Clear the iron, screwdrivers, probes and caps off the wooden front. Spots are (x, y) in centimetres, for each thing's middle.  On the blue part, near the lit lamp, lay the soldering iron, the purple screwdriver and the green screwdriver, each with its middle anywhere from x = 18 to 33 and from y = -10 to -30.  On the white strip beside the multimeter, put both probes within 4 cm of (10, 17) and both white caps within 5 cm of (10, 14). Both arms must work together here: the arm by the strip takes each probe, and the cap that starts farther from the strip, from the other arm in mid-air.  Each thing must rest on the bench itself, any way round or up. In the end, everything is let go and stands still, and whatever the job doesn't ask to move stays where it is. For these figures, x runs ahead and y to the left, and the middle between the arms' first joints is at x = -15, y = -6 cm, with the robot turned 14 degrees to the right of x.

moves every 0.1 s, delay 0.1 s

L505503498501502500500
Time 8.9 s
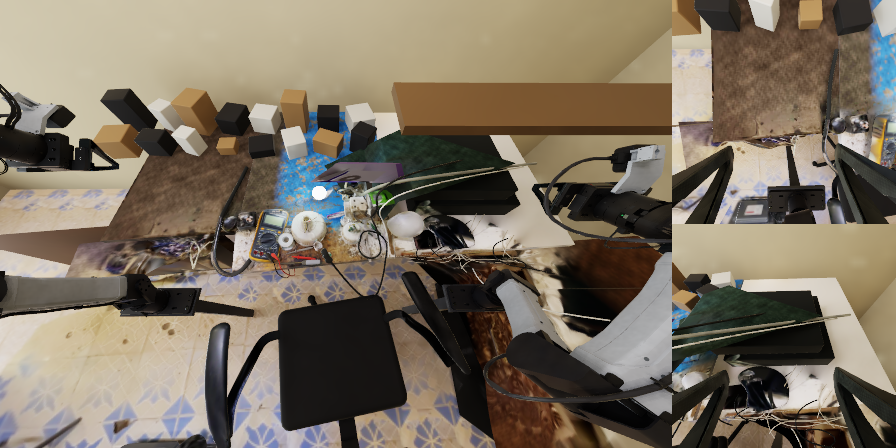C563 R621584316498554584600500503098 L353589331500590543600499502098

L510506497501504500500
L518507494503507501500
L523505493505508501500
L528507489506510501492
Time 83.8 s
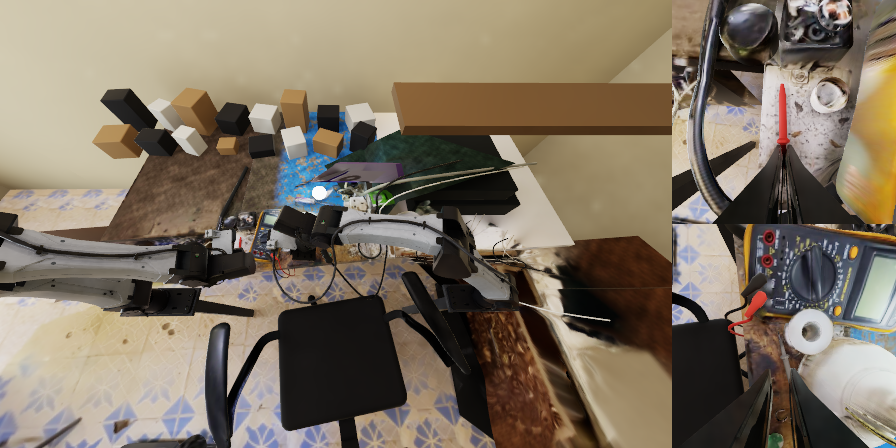C563 R466648301456589509497488599019 L417658300490584554598499520007

R507522503500502494500 L492502501
R508524503500502494500 L492503501
R507523503500501494500 L492503501
R506522503500501495500 L492503501
R506521503500501495500 L492503501
R506522503500501495500 L492503501
R506522503500501495500 L492502501
R506522503500501495500 L495501500
R506522503500501495500 L497501500
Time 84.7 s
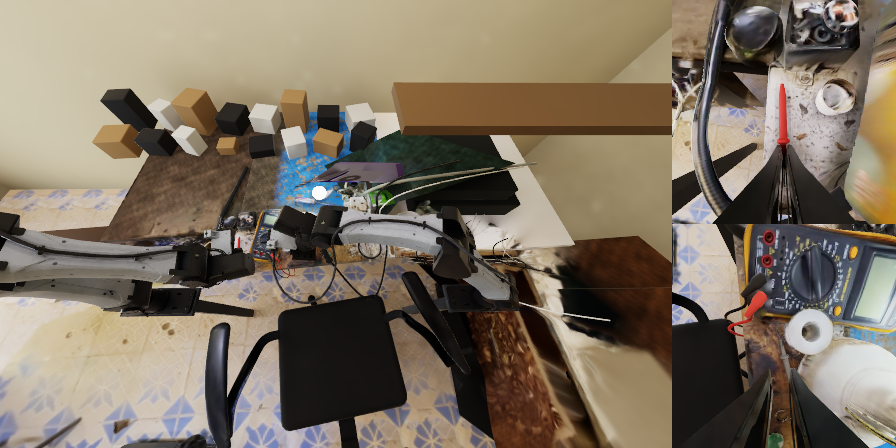C563 R466648301456589509497488599019 L415659300488583555598500520007

R506522503500501495500 L498501500
R506520503500501495500 L498501500
R505515502501501496500
R504508502
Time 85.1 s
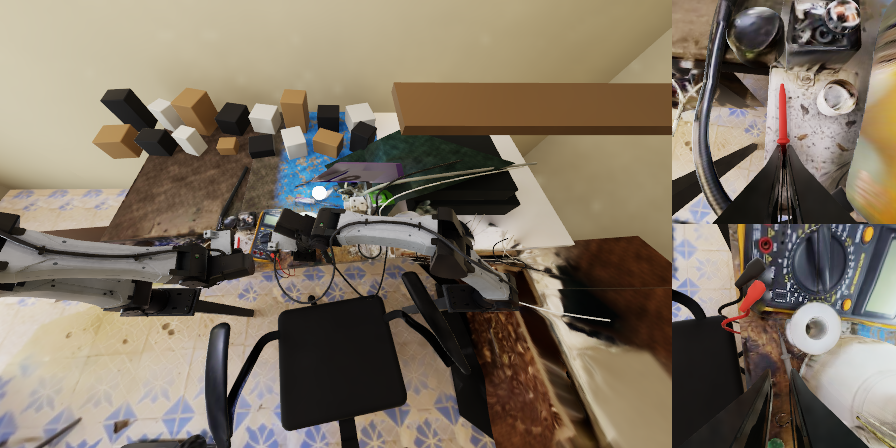C563 R466652301458590509497488599019 L415659300488583555598500521007

R503504502 L498501499
R503504501
R503504501
R503504501
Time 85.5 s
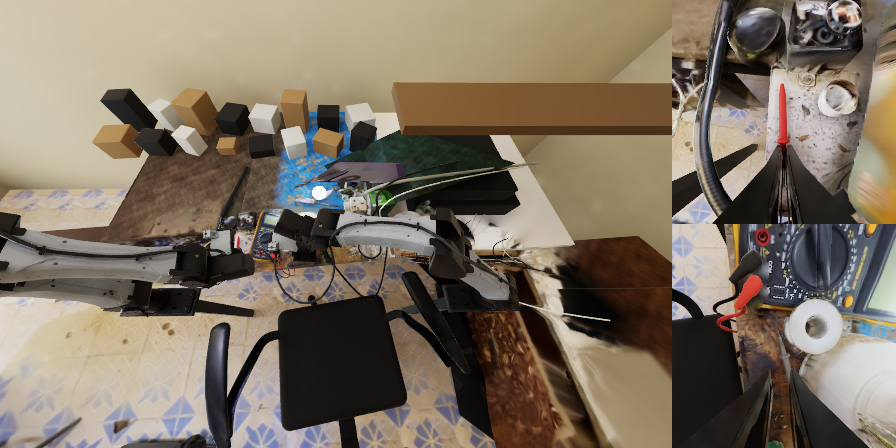C563 R466653301459590510497488599019 L415659300488582555598500521007

R503504501
R503504500
R503504500
R503504501
R503504501
R503504500
R505510502499500498500
R507516503499499497500
R507517503499499497500
R506517504499499497500
R504517503
R503515502
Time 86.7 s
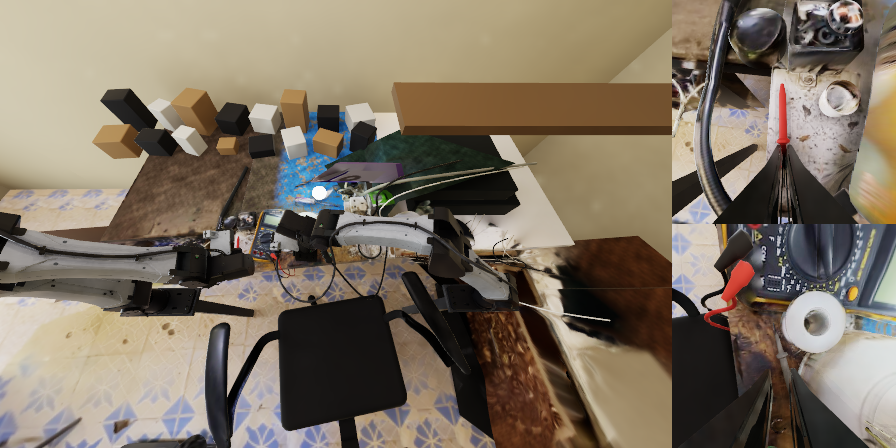C563 R467655303459591510498488599019 L415659300488582555598500521007

R503515501
R503514501
R500507501
R499501500500499500500
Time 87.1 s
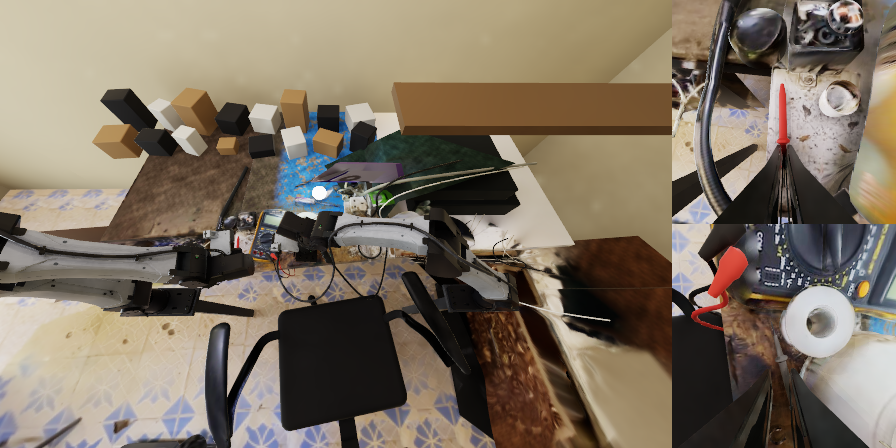C563 R467658303460591510497488599019 L415659300488582555598500521007

hold
R498496500
R498496500
R498496501
R498496500
R498496501
R499496501
R498496500
R498496500
R499496500
R498496501
R498496500
R498496500
R497498502
R496500504
R496500503
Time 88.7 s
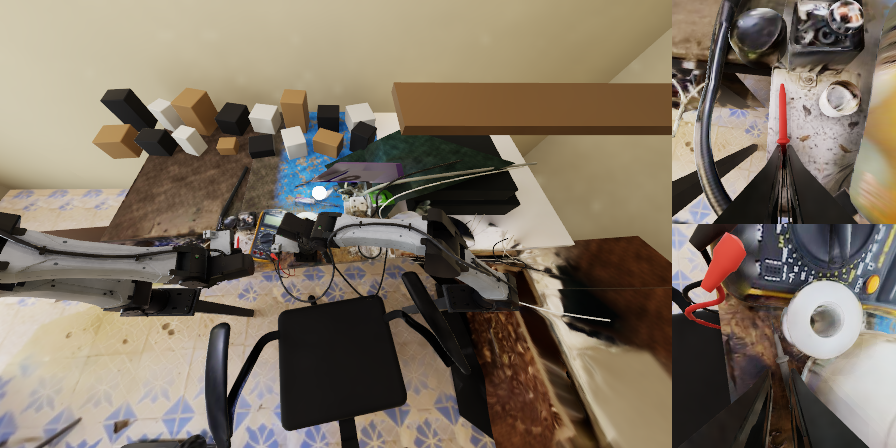C563 R467659303461591510497488599019 L415659300488582555598501521007

R497503503
R497504502
R498504502
R500506502
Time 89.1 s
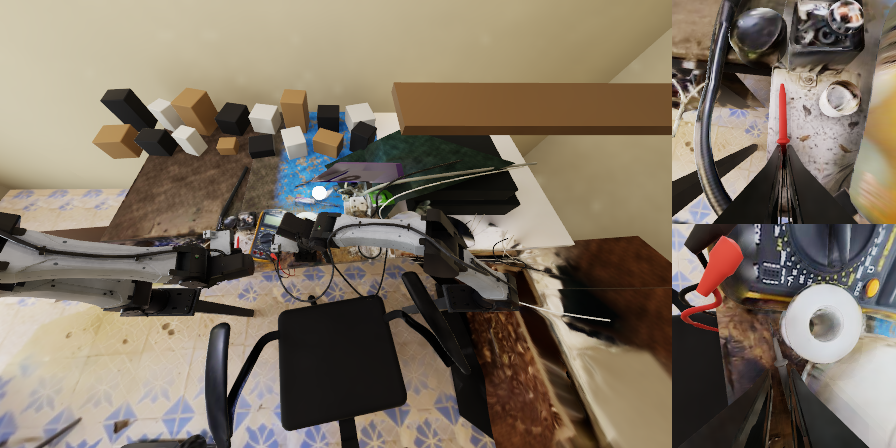C563 R466660303460591510497487599019 L415659300488582555598500521007

R501506502
R502507501
R503507501
R503507501
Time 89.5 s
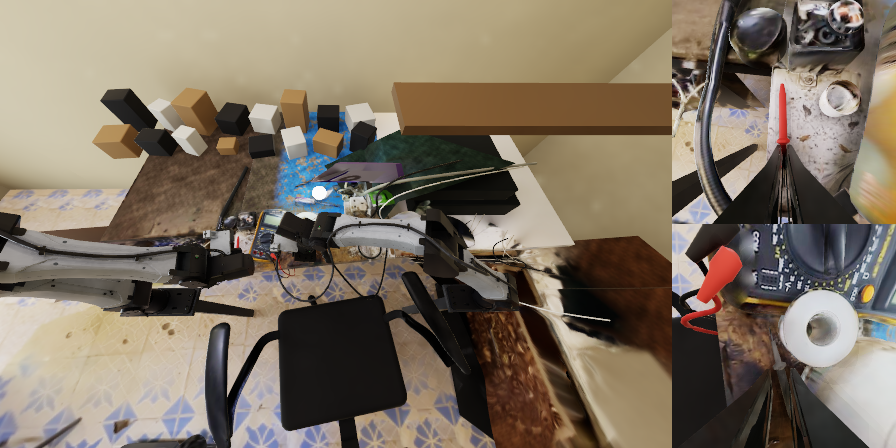C563 R465659304459590511497487599019 L415659300488582555598500521007

R503507501
R503507501
R503507501
R503507500
R503506499
R502505498
R502504498
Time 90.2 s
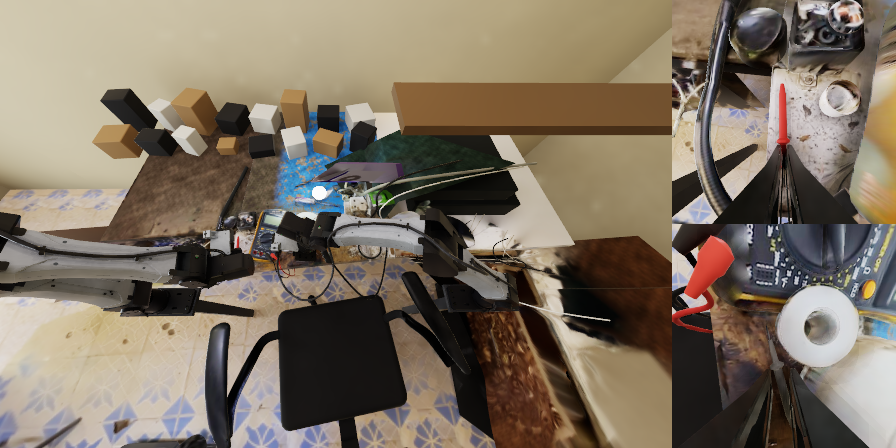C563 R466660304459591511497487599019 L415659300488582555598500521007

R502503498
R502503498
R502503498
R502503498
R502503498
R502503498
R502503498
R502503498
R502503498
R502503498500500499481 L500499500500500500514
R502503498500500499481 L500500500500500500510
R502502499500500499494 L500499501500500500506
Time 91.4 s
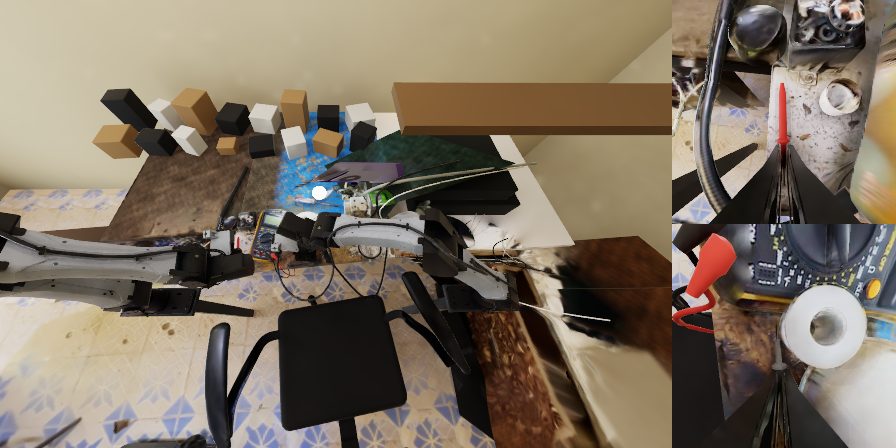C563 R466661304459591510497488599007 L415659300488583554598500521013

R502502500500500499494 L500497503
R502502500500500499494 L500497504503500500500
R502502500 L501496505504500500500
R498489496501500500494 L504487504504501500500
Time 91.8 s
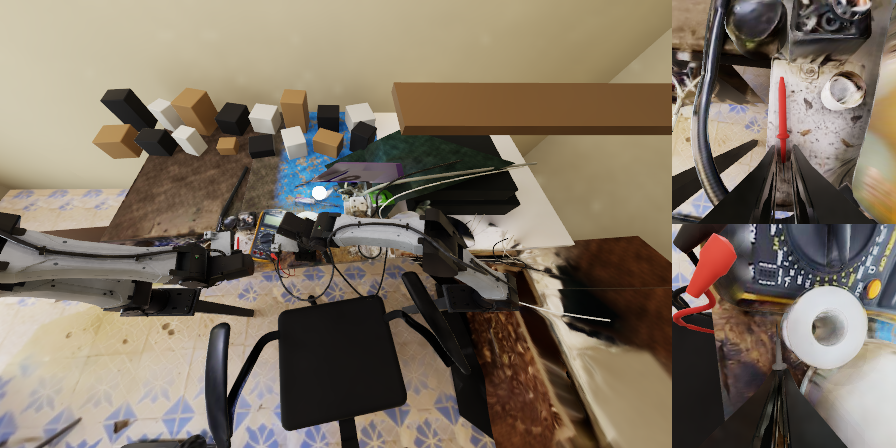C563 R466661304459591510496488599007 L415660299488584552598501521016

R495476493501500502494 L508478504504501499500
R494467490 L510469503505501497500
R491458491503500504494 L516463502505501495500
R488451490505499506494 L519459498504507493500
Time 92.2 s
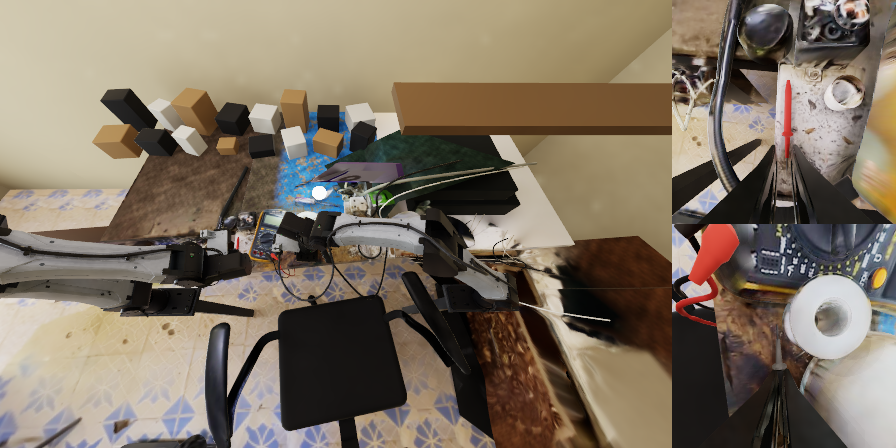C563 R467660303462592509496489599007 L413656298487585552598503521016

R488449487506497506494 L523457494502513491500
R489444485509495506494 L528456494502519489500
R487437486512493507494 L532457494503523489500
R486437487517490509494 L532461495504525491505
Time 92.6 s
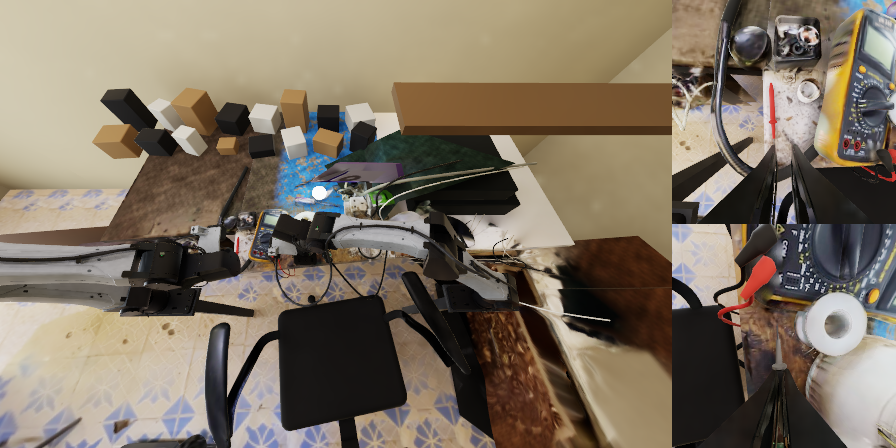C563 R467654299464593511491485599007 L419644295504586551599491507016

R485438489520487511494 L532463495504526492505
R486439490522486513494 L532464498504526491505
R490440492523485513494 L531464499504526491500
R493442492524485512494 L531464499505526492500
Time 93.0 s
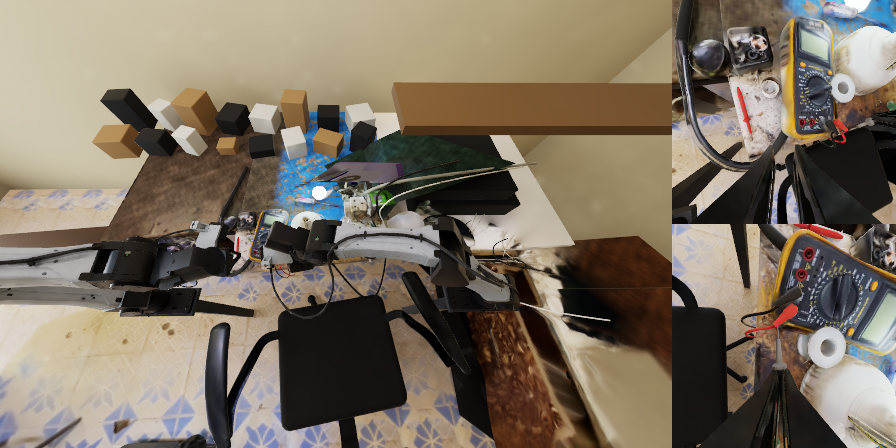C563 R463647295455587519481470593007 L426637293523585548597482486022

R495444492524485511494 L530464499505526492500
R496445491524485510494 L530464500505526491505
R496445491524485510494 L530463499505526491505
R496444491524485510494 L531463497505526491505
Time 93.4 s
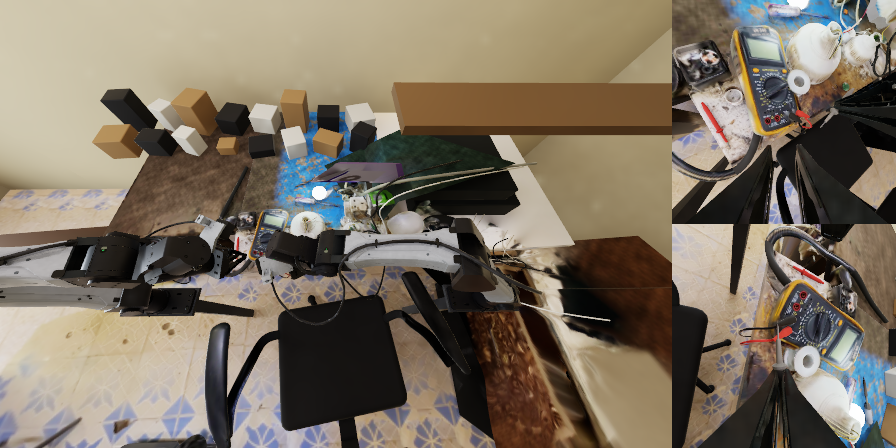C563 R460639292442577528468447579007 L434629290544581539587472460026

R496443490524485510494 L531463496505526490500
R497443490523486510494 L531465496505526490500
R497442489522486510494 L530466496504526490500
R500453493516490507494 L527469497504523491500
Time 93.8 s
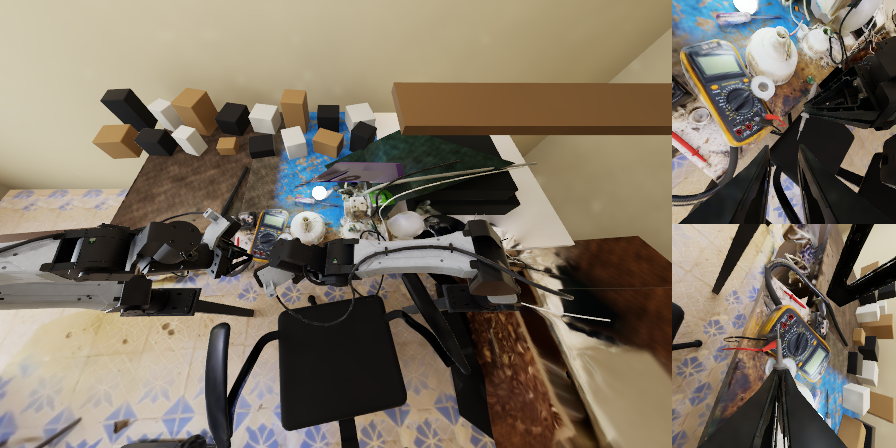C563 R457633290433567532462432563007 L441623288557577528574465442029

R502463497510495505494 L523473498504519493500
R502471499505498504494 L520478499504516494500
R502473500503500505494 L518479501504512494500
R501472500502501505494 L516480503504509495500
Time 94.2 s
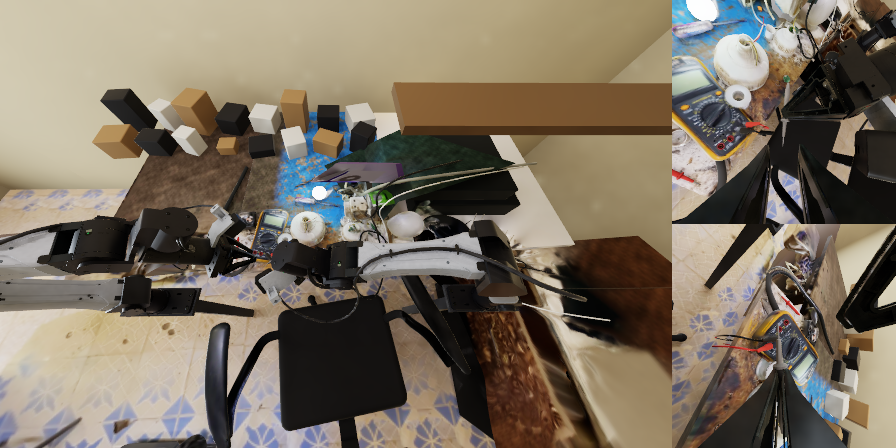C563 R457632289430564533458427554007 L446619286566574516560461430029

R501472499502501505494 L511484504505506496500
R500470498502501506494 L507488505505503498500
R501470498502501506494 L503492505505501499500
R501470499502501506494 L503492506505500499500
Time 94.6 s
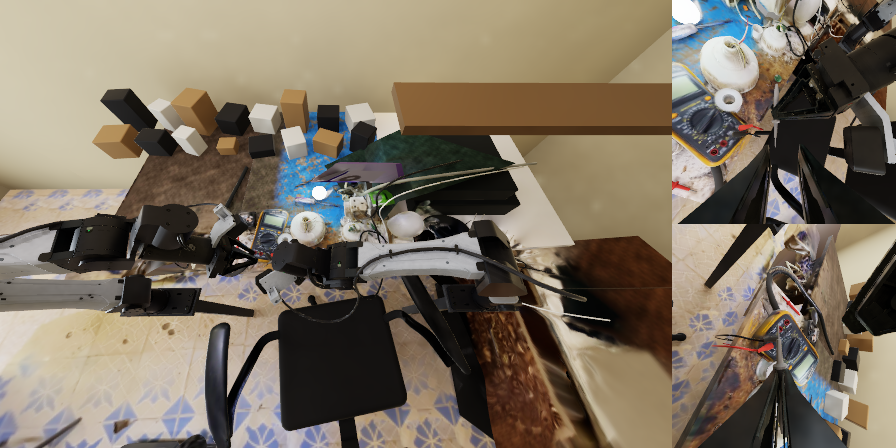C563 R457632289430564533458427553007 L447618285568573512555461426029

R501470499502501505494 L503492506504500499500
R500468499501501506494 L503492506504499499500
R500468499501501506494 L503492506504499498500
R500468498501501506494 L503492506504499498500
R500468498501501506494 L503492506504499499500
R500468498501501506494 L503492506504499499500
R500468498501501506495 L503492506504499499500
R500468498501501506495 L503492506504499499500
R500468498501501506495 L503492506504499498500
R500469499501501506495 L503492507504499498500
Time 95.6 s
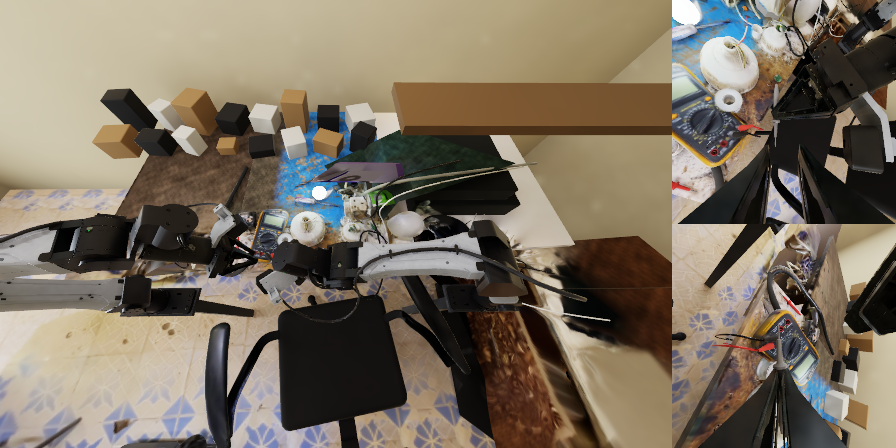C563 R458631289430563533458426553007 L447618285568573512555461426029

R500474500501501505495 L503492507504499499500
R500485500501501503495 L503492506504499499500
R499494499 L503492506504499498500
R499497499 L503492506504499498500
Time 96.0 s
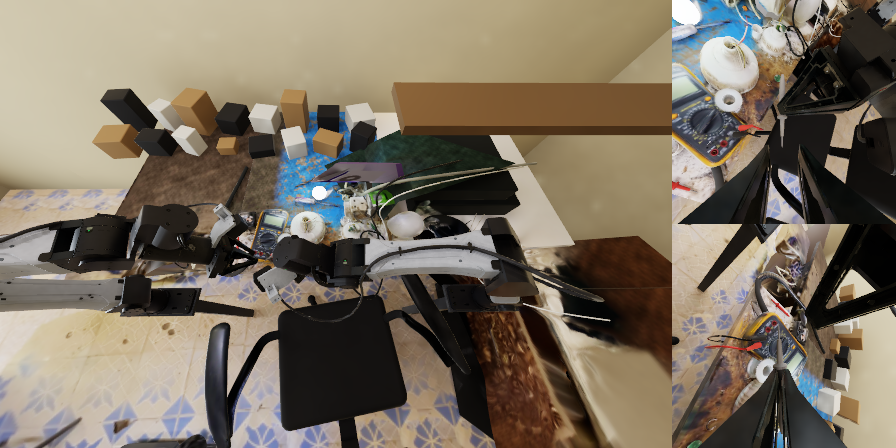C563 R458625290428560534461424552007 L447618285568573512555461426029

R499497498 L503492506504499499500
R499497498 L503492506504499499500
R499497498 L503492506504499498500
R499497498 L503492506504499499500
R499497498 L503492506504499499500
R499497498 L503492506504499499500
R499497498 L503492507504499499500
R499497498 L503492507504499499500
R499497498 L503492506504500498500
R499497498 L503492505504500498500
R499497499 L503492505504500498500
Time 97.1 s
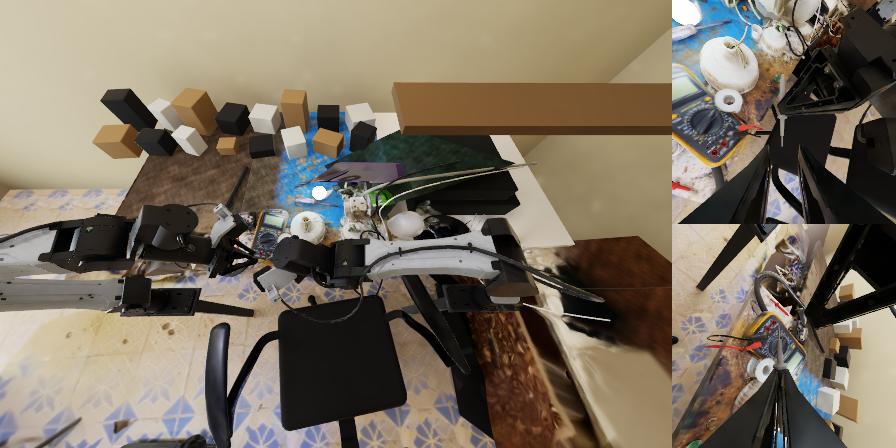C563 R458625290428560534461424552007 L447618285568573512555461426029

R499497499 L503492505503499498500
R499497499 L507502504504499499500
R499498499 L510510503505499500500
R499497500 L508515504505498502500
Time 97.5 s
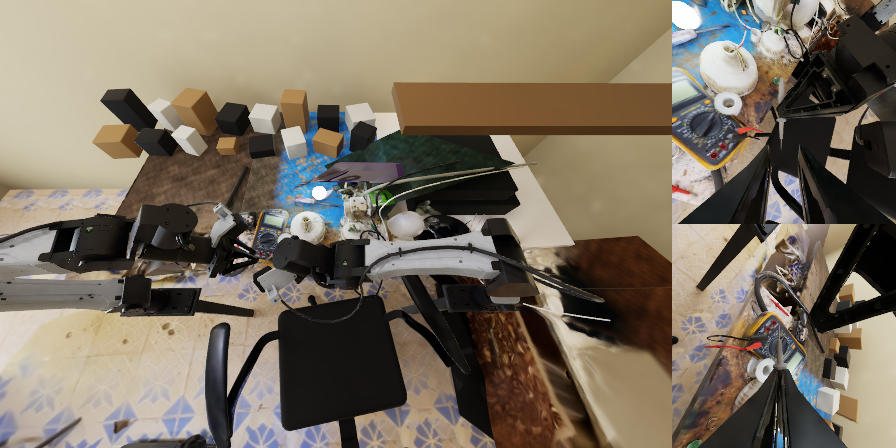C563 R458625289428560534461424552007 L448617286569571513554461425029

R499497500 L506522501503498504500
R499497500 L507519502503498503500
R499498500 L507516502502498502500
R499497500 L506516502502498502500
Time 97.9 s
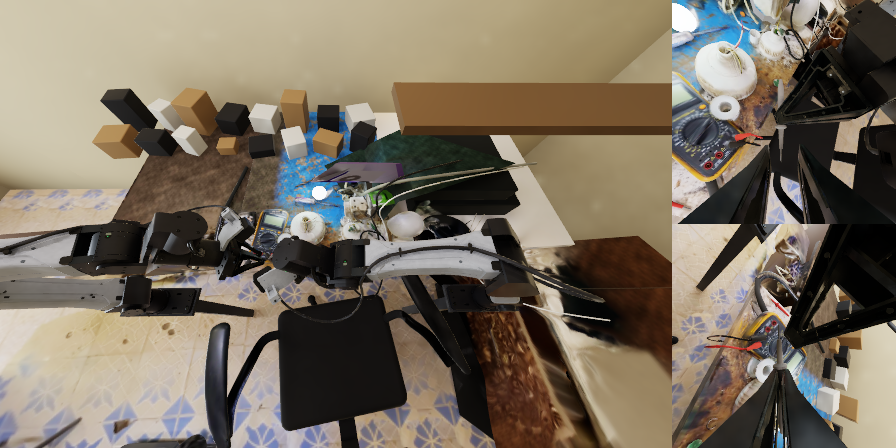C563 R458625289428560534461424552007 L451622285569571515554463424029

R499497500 L506514502501498502500
R499497500 L505514502501498502500
R499497500 L504512502501498502500
R499498500 L503506502500498501500
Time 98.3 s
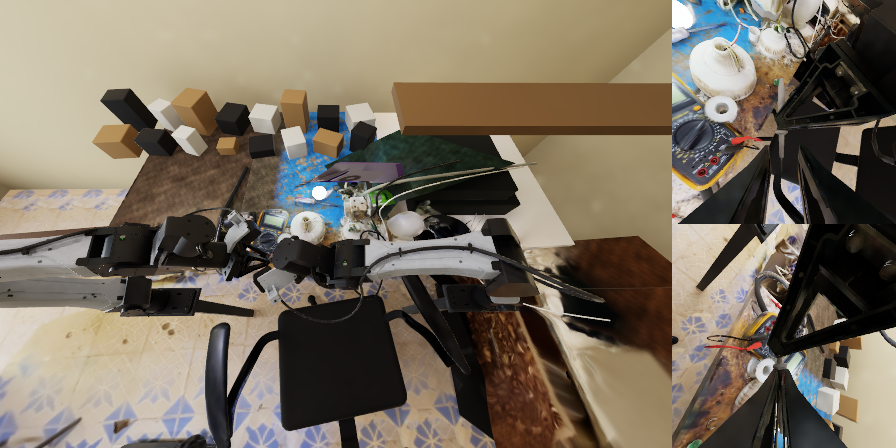C563 R458625289428560534461424552007 L453624286569571515554463424029

R499498500 L503501502499499500500
R499497500 L502500502
R499497500 L502500502
R499497500 L503500502
R499497500 L503500502
R499497500 L503500502
R499498500 L503500502
R499498500 L503500502
R499498500 L502500502
R499498500 L502500503
R499498500 L502500503
R499498500 L503500502
R499498500 L503500501
R499498500 L503500502
R499498500 L502499502
L502499502
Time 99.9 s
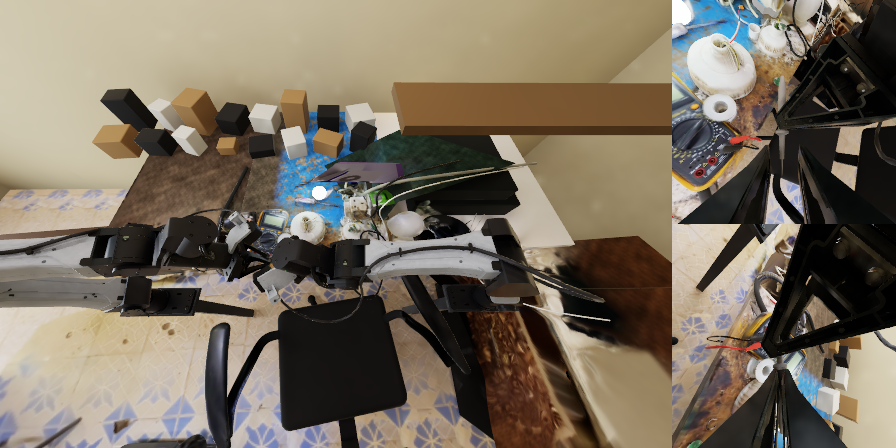C563 R458625289428560534462424552007 L453625285568572514555463425029

L502499502
L503499502
L502499502501499500471
L502499502501499500471
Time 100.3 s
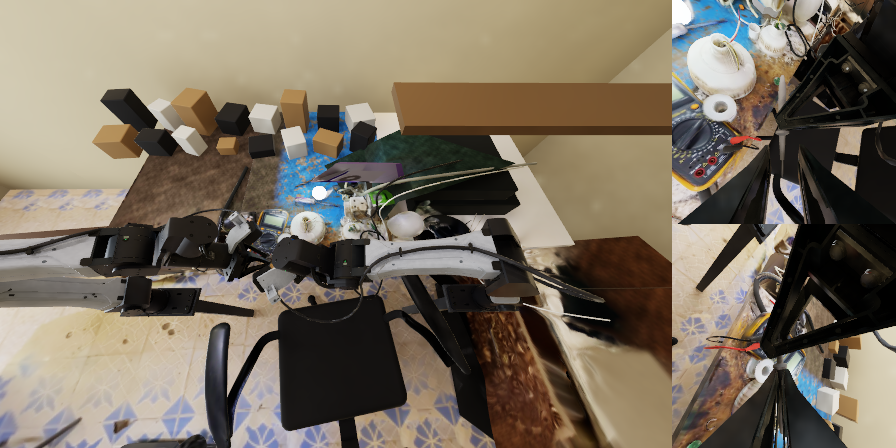C563 R458625289428560534462424552007 L453625285568572514555463425019

L502498502500499499492
L503498503500499499494
L503498502500499499494
L503498502500499499494
L503498502
L503498502
L503498501
L503498501
L503498502
L502498502
L502498502
L503498502
L503498502
L502498502
L502498503
L503498502
L503498502
R500500500500500500522 L503498502
R500500500500500500522 L502498503
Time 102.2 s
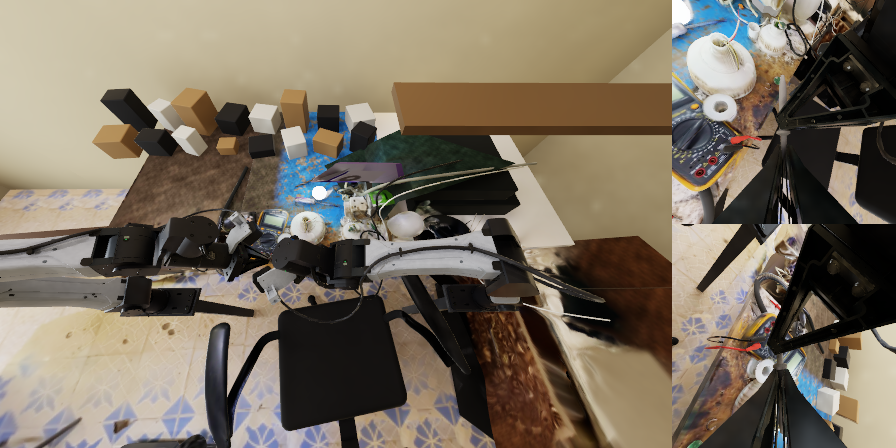C563 R458625289428560534462424552012 L453625285568572514554463425007

R500500500500500500515 L502498502
L502498502
L502498502
L502498502
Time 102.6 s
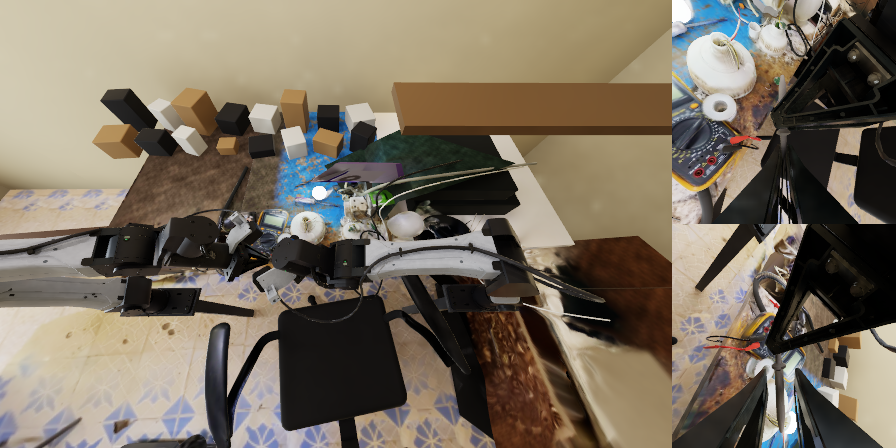C563 R458624289428560535462424552027 L453625285568572514555463425007

R505503497499500498500 L499497503501497500495
R511506494499500496500 L497496503501494500495
R517501490499500496500 L493498504501491501495
R523496487499501496500 L489499505501489501495
R532497487495506498500 L485500505501486502495
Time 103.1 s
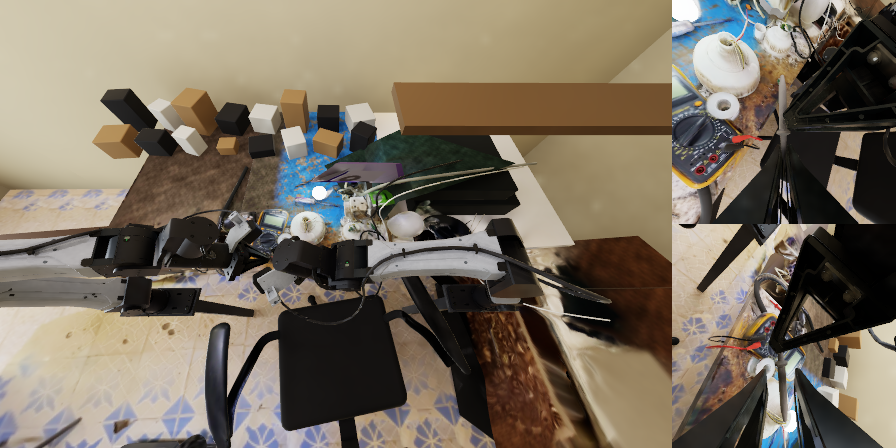C563 R459622288428560534462424553027 L452625286567572517559462428007

R538502488492511498500 L481502505501484503495
R541511493490517499500 L477507506500482505495
R540516496488520499500 L475509508501480505495
R539520499487522500506 L474509509501479505495
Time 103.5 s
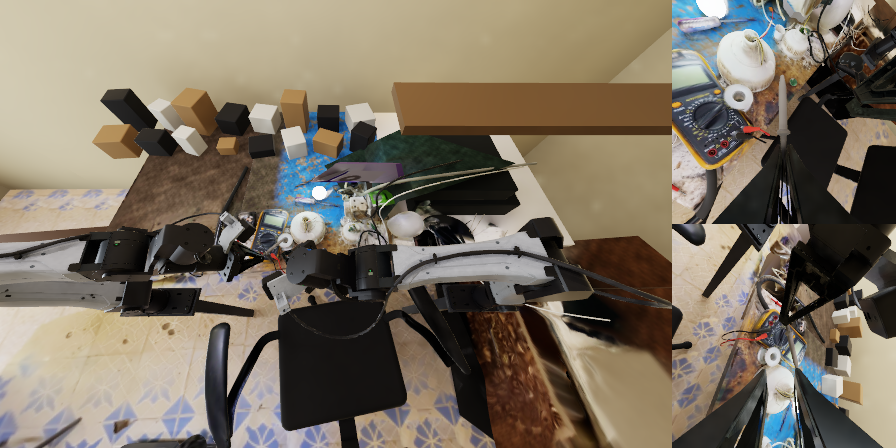C563 R468617283429560537470427561027 L448626287562574526569464438007

R538520501487523500506 L473509509501478505495
R538520501487524501500 L473508510501477504495
R537519501487524501500 L473508510501477504495
R537519501487524502500 L474507510502477504495
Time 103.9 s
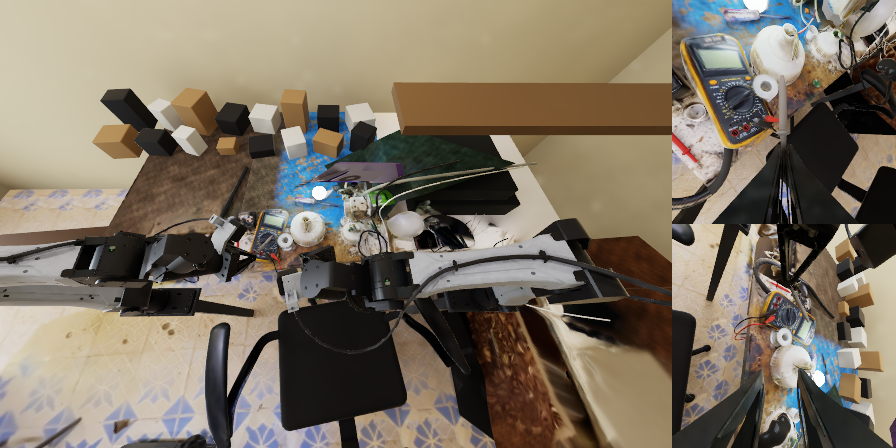C563 R478619282436563543487435575032 L442628289551578536582468453007

R537518502487524502500 L475507510502477504495
R537519503487524502505 L478504510502477503495
R537519504487525502505 L480502511502477502495
R536520504487525502500 L482502510502478502495
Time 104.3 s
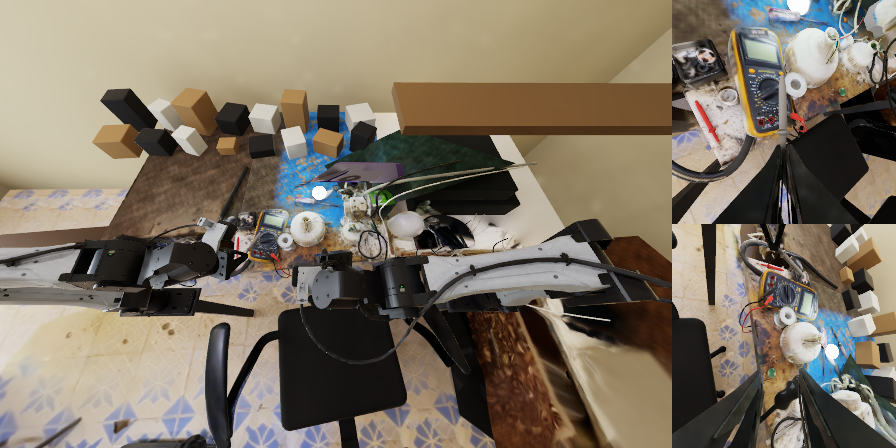C563 R487620282444567548507446584036 L434631290537581545592473472007

R536520505487524503500 L483500510502478502495
R536521506488524503500 L483501511502478501495
R536521508488524502500 L484502512503477501495
R535524509488525502505 L481508513502477502495
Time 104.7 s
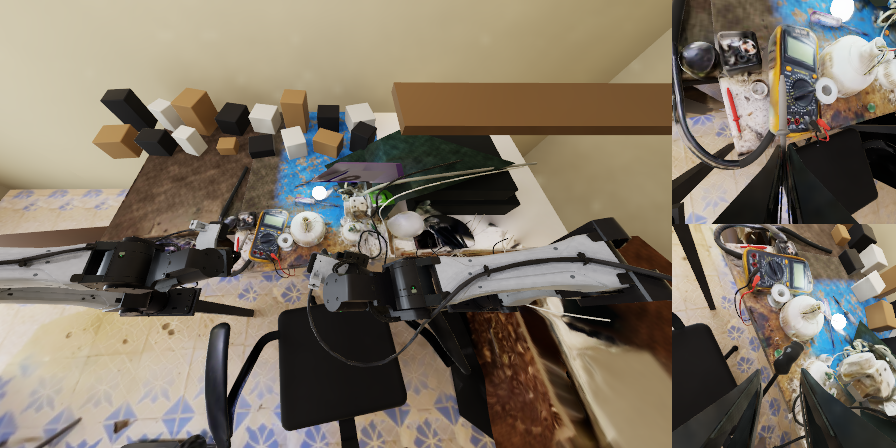C563 R496622283452571551530459586037 L428635292522584550597478493007

R535526511487525502505 L479514514502476504495
R534528511487525501500 L480520514502478503495
R534529510487524501500 L481525515501480504495
R533530511487525501500 L482528514501484504495
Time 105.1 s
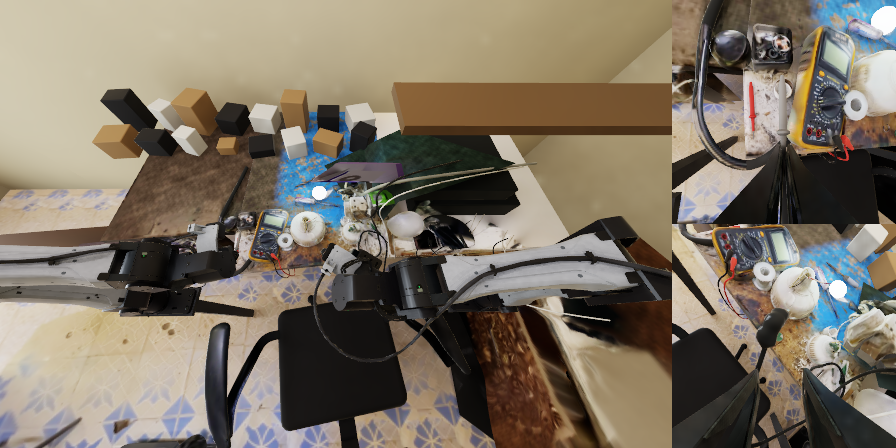C563 R503626284460575552551471581041 L423641294508585552598482513007

R533532511487525501500 L485529512501488503495
R532531511487525501506 L487527510502493503495
R533531510487524501506 L488525509502497504495
R533530510487524501500 L489523508501499505495
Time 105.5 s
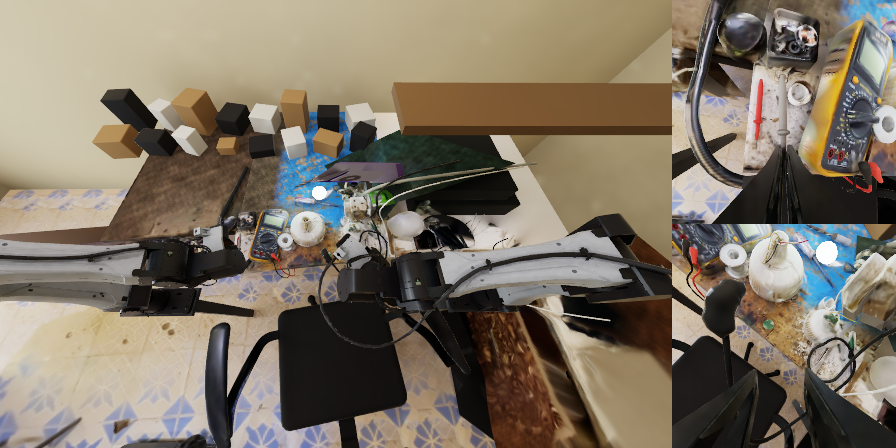C563 R510632287468580550572486568047 L422650297503585552595482524007

R533529509487523501500 L489520508501499505494
R527525506490517499500 L490514505501500505494
R525524505491515498500 L490512504501501505495
R525524505492514497500 L491511504501501505494
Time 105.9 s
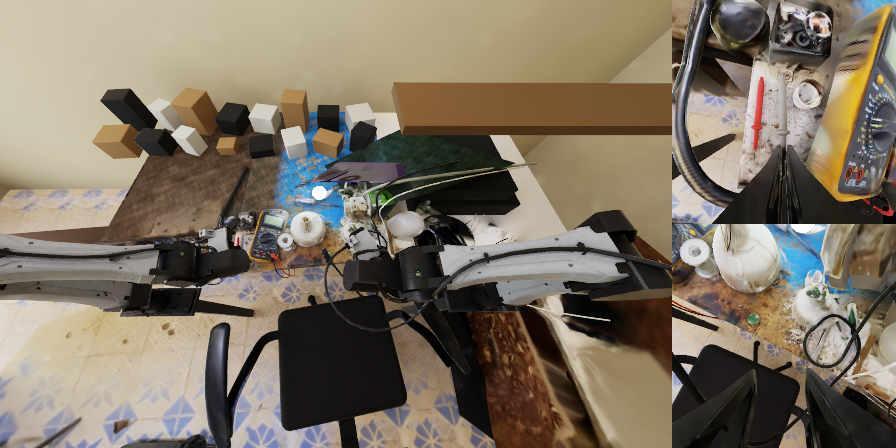C563 R515635289473584548583496555047 L421654299502585552595482526007

R526524506492513497500 L490511504501501505495
R525523505493511496500 L490510504501501505495
R520516503496507496500 L490508503501501505494
R515511502498504496500 L490508501501501505495
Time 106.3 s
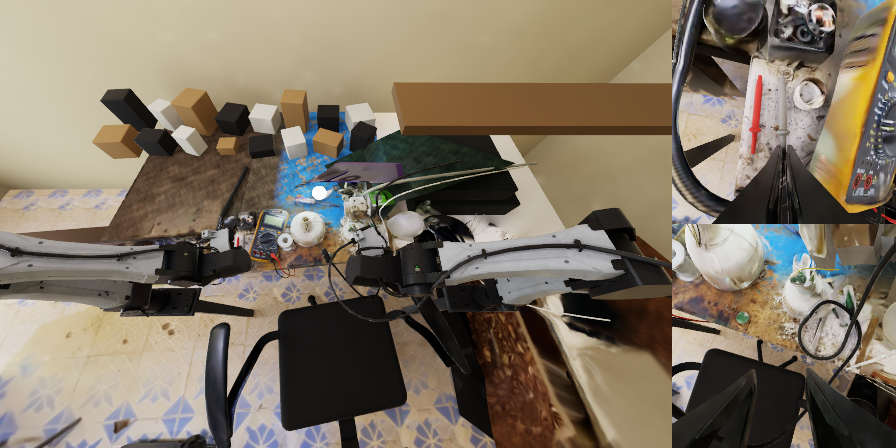C563 R517638290476586545589502545047 L421656299502585552595482525007

R514507501499502496500 L490507501501501505495
R513505501500501496500 L490507500501501505494
R512506501500501496500 L491506500501501505495
R512508501500501495500 L492505500501501504494
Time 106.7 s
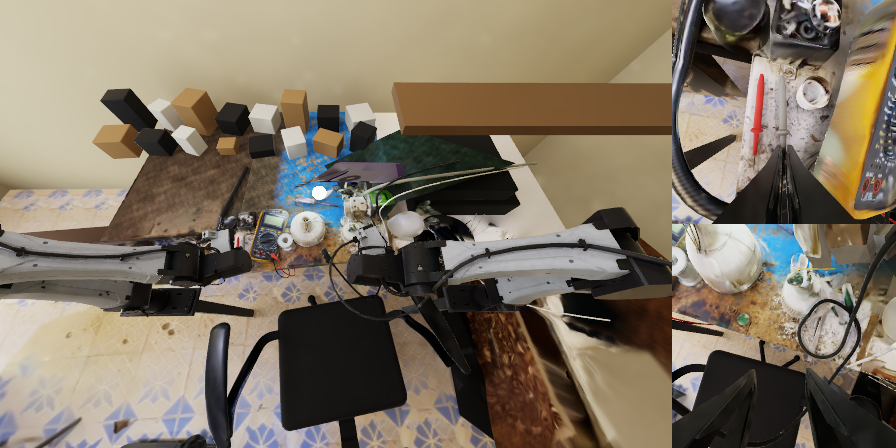C563 R518637290475586545590504543047 L421658299501585552595483525007

R512510501500500495500 L492504501501501504495
R512510501500500495500 L492504501501501504494
R512510501500500495500 L492504501501501504495
R512510501500500495500 L492504501501501504495
R512511501500500494500 L492504501501501504494
R512511501500500494500 L492504501501501504495
R511511501500500495500 L492504501501501504494
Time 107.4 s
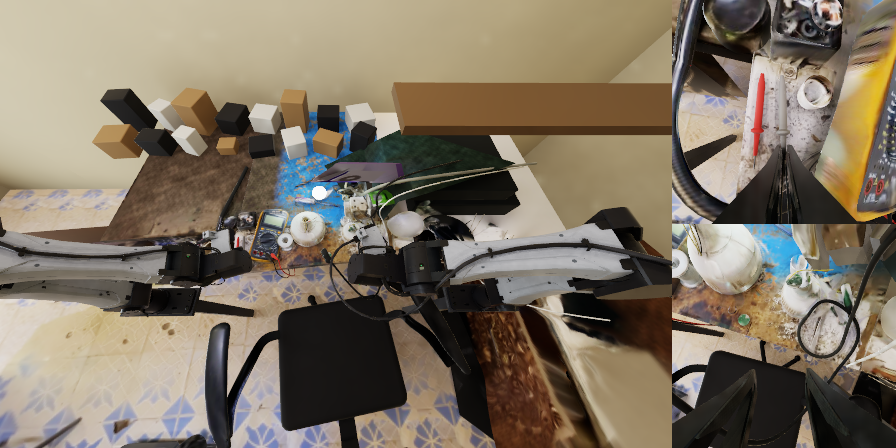C563 R518636290475586545590504543047 L421658299501585552595484525007

R511511501500500495500 L494503501501501503494
R511511501500500495500 L495501501
R511511501500500495500 L496501501
R511511501500500495500 L497501500
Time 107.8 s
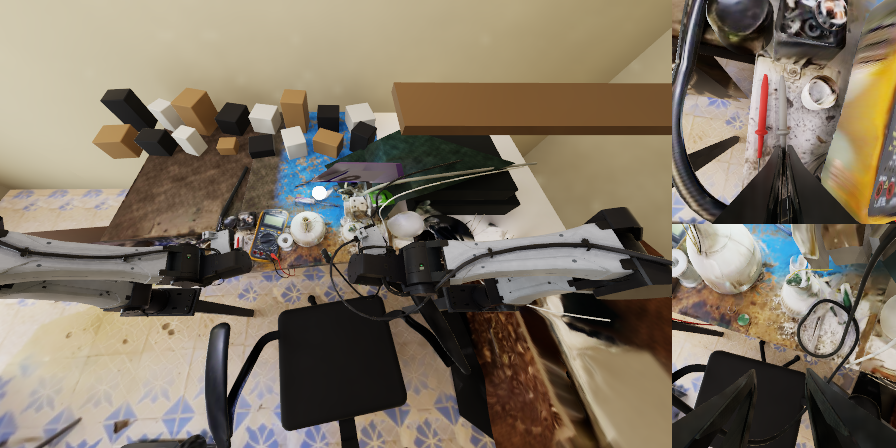C563 R518636290475586545590504543047 L420658299500585552596486524007

R511511501500500495500 L497501500
R508508501500500496500 L497501500
R505505501500500497500 L497501500
R503503501 L497501500
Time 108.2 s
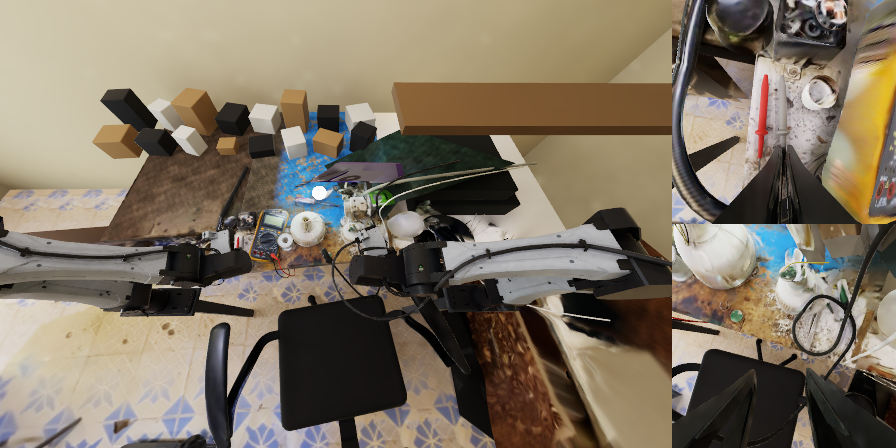C563 R520638290477586545590502543047 L420658299500585552596486524007

R503503501 L497501500
R502503502 L498501500
R502503501
R502503501
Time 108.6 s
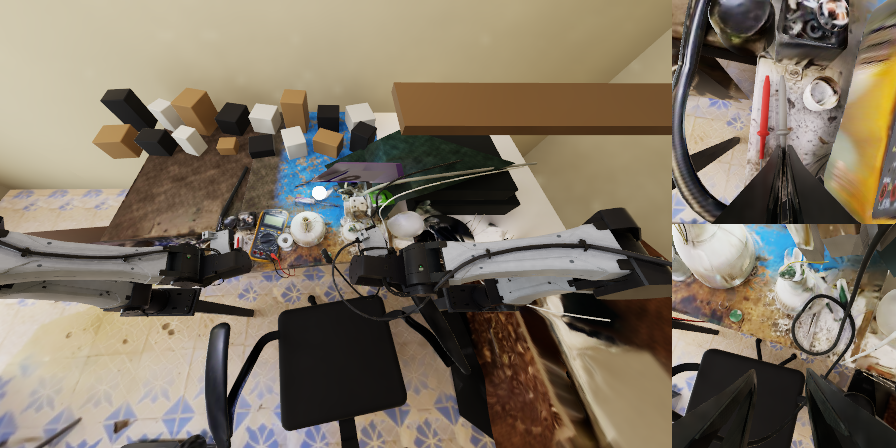C563 R520638290477587545590502543047 L419659299499585553596486524007

R502503502
R502503501
R502503501
R502503501
R502503501
R502503501 L499500500500500501514
R502503501 L499500500500500501510
R502503501 L499500500500500500506
R502503501
R501502501
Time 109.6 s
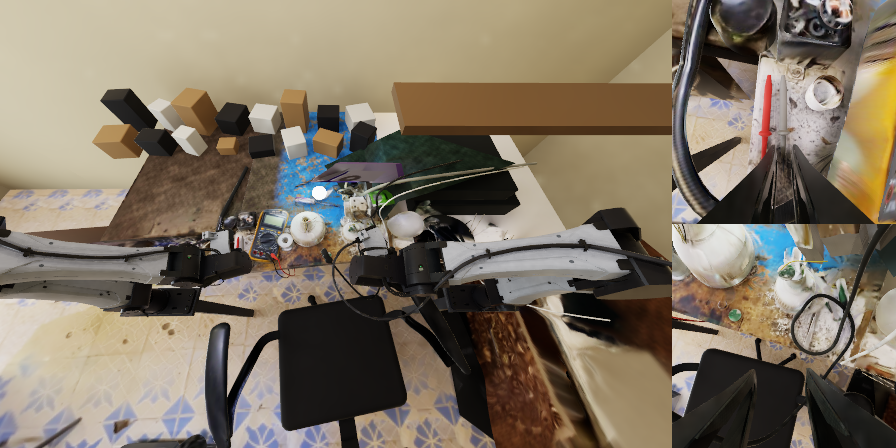C563 R520638290478587545590501543047 L418659299498585553596487524017

R501502501 L502498501
R500501501 L507488499501500498500
R500501501 L511478496502500496500
R500501501 L512468495502501495500
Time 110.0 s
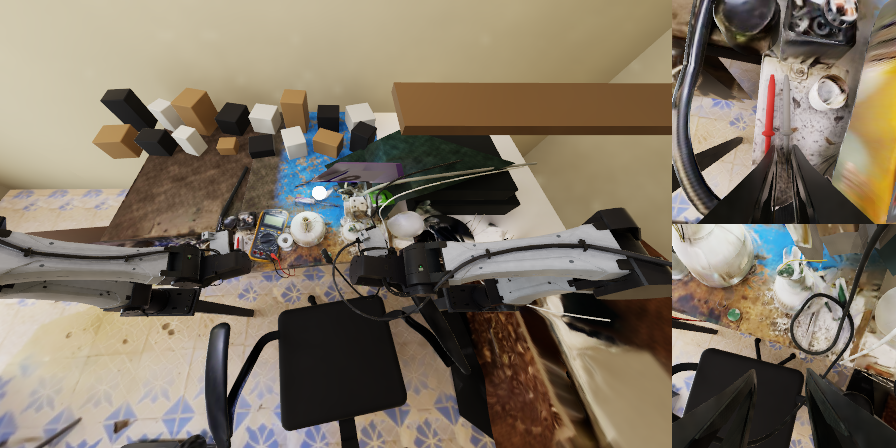C563 R521638290478587545590501543047 L416659299495585552597491524017

R500501501 L516460496503501492500
R500501501 L515453503503505490500
L512450509502510490500
L520449518503517489500
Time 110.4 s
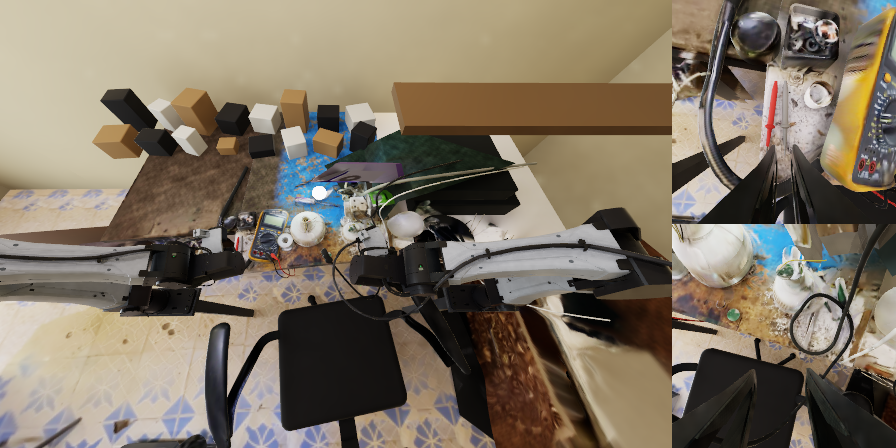C563 R521638290478587545590501543047 L417650298500585553597487522017

L528452525504522489500
L536462528503527491500
L540470528503530494500
L531478517502524497500
